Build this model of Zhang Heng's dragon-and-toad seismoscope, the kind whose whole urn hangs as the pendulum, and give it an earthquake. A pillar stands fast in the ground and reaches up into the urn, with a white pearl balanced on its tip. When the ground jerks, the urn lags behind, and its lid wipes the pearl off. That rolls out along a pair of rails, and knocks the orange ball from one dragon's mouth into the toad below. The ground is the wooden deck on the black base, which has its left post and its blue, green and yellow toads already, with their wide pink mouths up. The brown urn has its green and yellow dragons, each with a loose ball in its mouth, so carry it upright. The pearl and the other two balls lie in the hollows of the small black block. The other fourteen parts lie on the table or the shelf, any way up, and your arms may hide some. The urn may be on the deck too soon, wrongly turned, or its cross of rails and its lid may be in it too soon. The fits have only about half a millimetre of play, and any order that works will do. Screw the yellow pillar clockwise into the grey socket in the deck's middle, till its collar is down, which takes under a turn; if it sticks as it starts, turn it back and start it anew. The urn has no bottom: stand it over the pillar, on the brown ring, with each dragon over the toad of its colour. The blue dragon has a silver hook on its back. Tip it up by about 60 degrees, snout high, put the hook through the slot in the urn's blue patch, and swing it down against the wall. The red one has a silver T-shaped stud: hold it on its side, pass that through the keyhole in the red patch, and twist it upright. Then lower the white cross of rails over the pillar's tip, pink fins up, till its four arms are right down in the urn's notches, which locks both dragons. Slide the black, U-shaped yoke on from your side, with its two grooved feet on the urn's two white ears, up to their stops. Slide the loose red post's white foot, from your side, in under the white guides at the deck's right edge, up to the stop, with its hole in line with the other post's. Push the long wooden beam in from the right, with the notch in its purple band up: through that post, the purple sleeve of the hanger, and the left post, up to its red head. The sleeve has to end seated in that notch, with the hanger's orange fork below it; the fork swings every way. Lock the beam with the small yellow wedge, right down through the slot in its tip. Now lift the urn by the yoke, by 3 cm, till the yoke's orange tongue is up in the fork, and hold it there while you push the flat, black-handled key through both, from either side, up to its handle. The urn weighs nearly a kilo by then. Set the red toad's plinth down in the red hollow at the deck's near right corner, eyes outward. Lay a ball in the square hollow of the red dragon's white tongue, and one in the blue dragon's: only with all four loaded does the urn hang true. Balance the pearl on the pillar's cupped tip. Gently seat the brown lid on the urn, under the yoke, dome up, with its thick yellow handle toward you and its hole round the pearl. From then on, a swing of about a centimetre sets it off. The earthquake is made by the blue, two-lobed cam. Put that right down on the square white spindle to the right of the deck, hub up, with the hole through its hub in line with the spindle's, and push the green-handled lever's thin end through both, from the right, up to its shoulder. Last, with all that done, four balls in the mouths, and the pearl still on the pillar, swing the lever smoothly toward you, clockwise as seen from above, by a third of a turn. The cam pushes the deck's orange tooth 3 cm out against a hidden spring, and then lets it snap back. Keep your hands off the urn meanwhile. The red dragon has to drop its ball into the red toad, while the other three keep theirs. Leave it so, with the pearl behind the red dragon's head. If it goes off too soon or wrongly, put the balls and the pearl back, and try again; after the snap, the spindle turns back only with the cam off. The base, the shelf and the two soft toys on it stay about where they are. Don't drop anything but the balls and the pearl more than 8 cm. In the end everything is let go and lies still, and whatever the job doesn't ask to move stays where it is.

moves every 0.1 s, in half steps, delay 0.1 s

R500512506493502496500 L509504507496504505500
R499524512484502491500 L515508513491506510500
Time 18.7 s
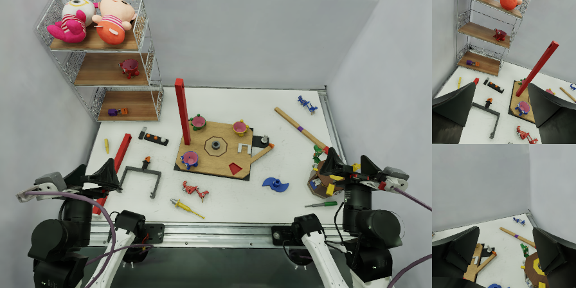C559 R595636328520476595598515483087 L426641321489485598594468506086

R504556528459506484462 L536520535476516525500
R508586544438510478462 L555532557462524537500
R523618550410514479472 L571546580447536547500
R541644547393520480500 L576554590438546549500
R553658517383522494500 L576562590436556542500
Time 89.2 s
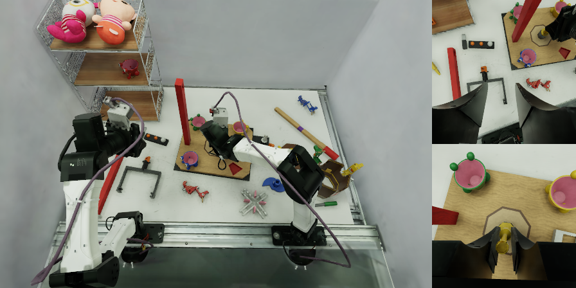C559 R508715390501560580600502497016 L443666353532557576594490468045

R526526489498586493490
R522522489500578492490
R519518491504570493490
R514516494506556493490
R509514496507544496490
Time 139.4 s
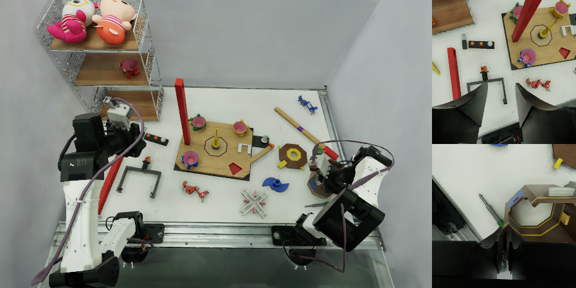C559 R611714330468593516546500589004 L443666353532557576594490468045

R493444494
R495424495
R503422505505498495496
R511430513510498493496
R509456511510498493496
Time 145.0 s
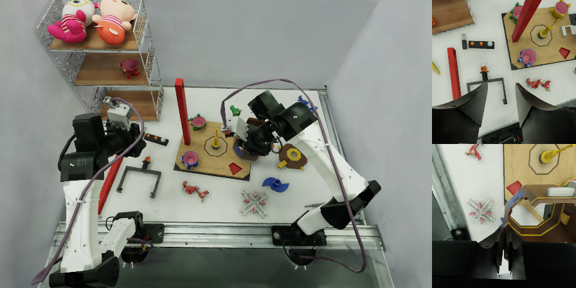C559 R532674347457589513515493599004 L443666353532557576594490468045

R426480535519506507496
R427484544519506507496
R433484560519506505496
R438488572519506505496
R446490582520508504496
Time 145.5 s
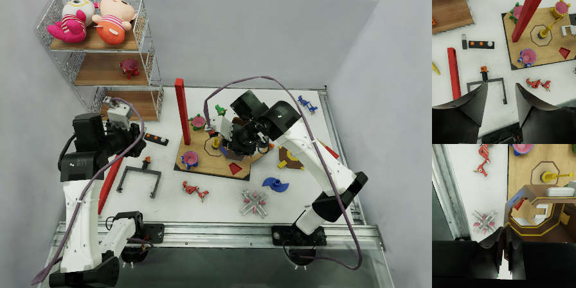C559 R520672348454588511512494599004 L443666353532557576594490468045

R451490584518508503496
R455492585518508503496
R458494582518508503496
R467508572516508500496
R475518566516508500496
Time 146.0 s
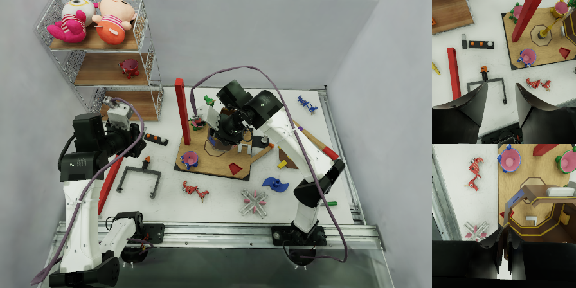C559 R511673358452587513512492599004 L443666353532557576594490468045

R484532558513508497496
R486542556513506497496
R486552556510506494496
R486562558505506491496
R481562561503506490496
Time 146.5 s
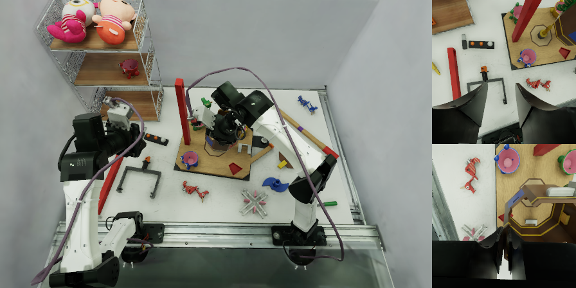C559 R509680360456589510512495599004 L443666353532557576594490468045

R478558564501506490496
R476548564502504492496
R476536562504504495496
R480536555505504495496
R484538550504504495496
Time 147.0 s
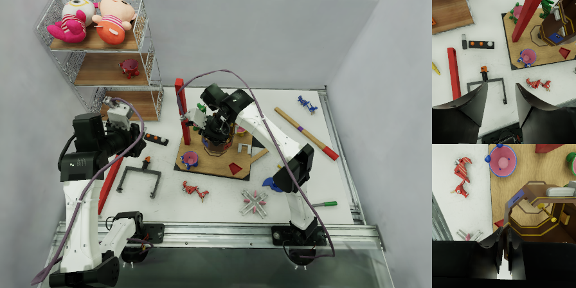C559 R504692368461592504513501599004 L443666353532557576594490468045

R490544543505504495496
R493544540507504498496
R497534534511504499496
R500532531511504499496
R501526527513504499496
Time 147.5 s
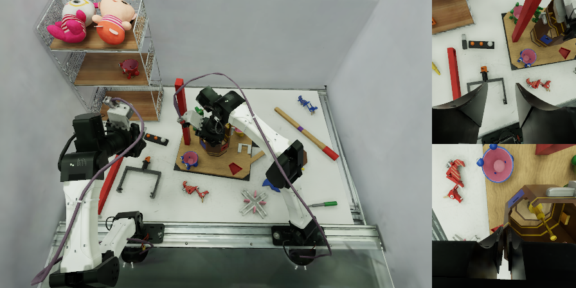C559 R502700370463593501513504599004 L443666353532557576594490468045

R503522526513504499496
R504518524513504499496
R504508522512504501496
R504502522514504502496
R507500521514504502496
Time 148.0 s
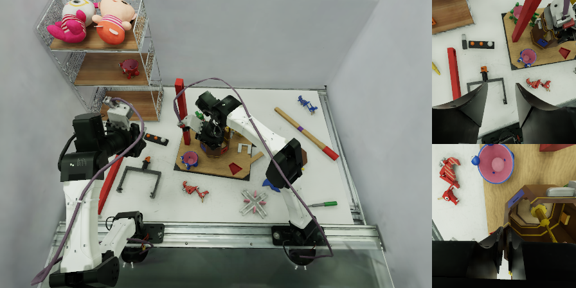C559 R502706370465594499513506599004 L443666353532557576594490468045

R507496519512504501496
R507486519514504502496
R507484519514504502496
R507484519514504502496
R507484519514504502496
R507484519514504502496
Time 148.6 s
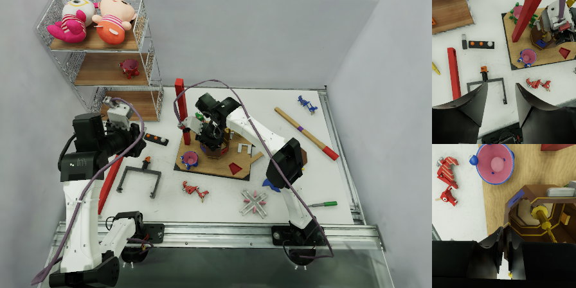C559 R502708370465594499513506599004 L443666353532557576594490468045

R507484519514504502496
R505484518512504501496
R506482514510504501496
R504484509506502500496
R503488505
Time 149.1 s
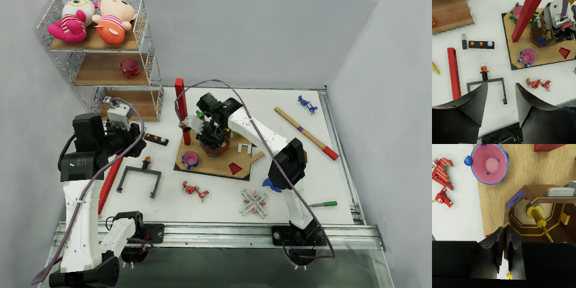C559 R503707372464593504514501599004 L443666353532557576594490468045

R500496500
hold
hold
hold
hold
hold
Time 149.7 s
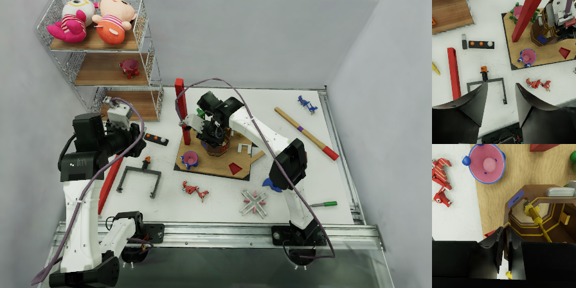C559 R503705373464593506514500599004 L443666353532557576594490468045

R501504498
R501506496
R501508498
R498508499
R498508499
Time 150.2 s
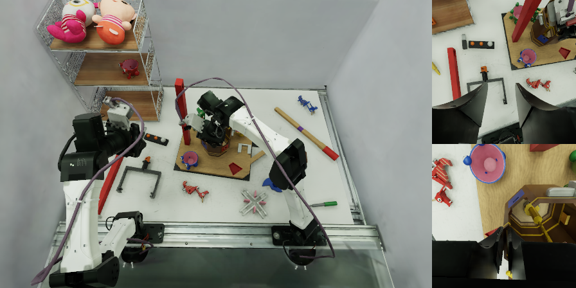C559 R503705372464593505514500599004 L443666353532557576594490468045

R498506499
R498508501
R499510502
R499514504500502500496
R499518504
R499522504
R501528504
R501530502
R502528501
R501520502
R501514502
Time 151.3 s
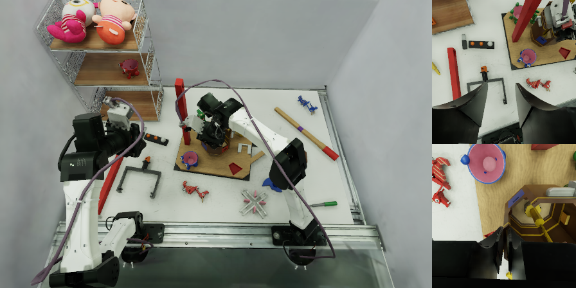C559 R503708372465593505514500599004 L443666353532557576594490468045

R501510502
R501508502
R502508501
R502506501
R502504501
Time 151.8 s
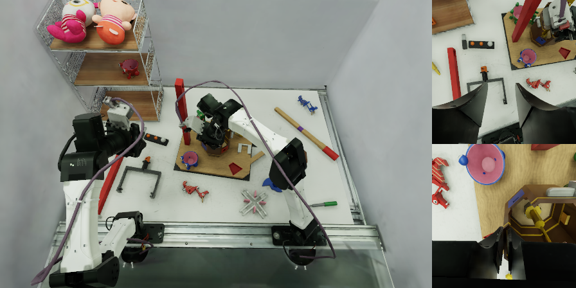C559 R503709373464593505514500599004 L443666353532557576594490468045

hold
hold
hold
hold
hold
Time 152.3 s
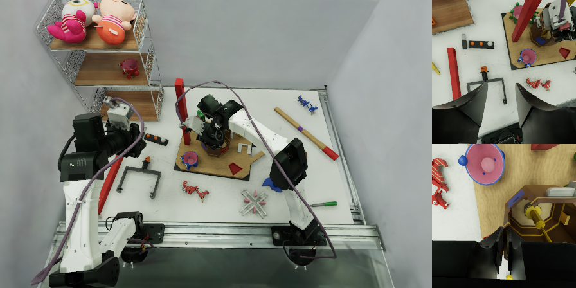C559 R503709373464593505515500599004 L443666353532557576594490468045

R500500500
R500498500
R498498499500498500531
R500498500500498500531
R501500498498498499527
R503508488493498496500
R505516483490498493500
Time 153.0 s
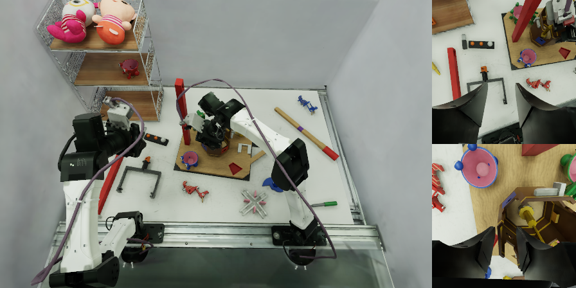C559 R502706375461592510515495599034 L443666353532557576594490468045

R505520481490498493500
R505520481490498493500
R505522483490498493500
R502522486491498495500
R501520490493498496500
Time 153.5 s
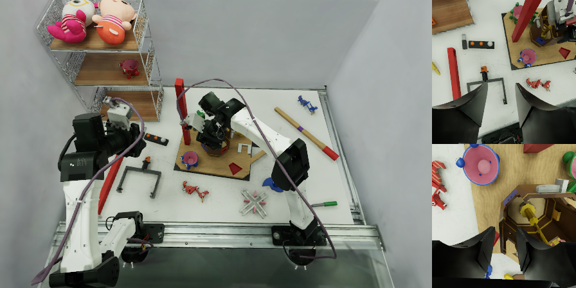C559 R503707374463593508515497599034 L443666353532557576594490468045

R500516494494498498500
R502504492494498498500
R508490492
R515466492496500499500
R521448491
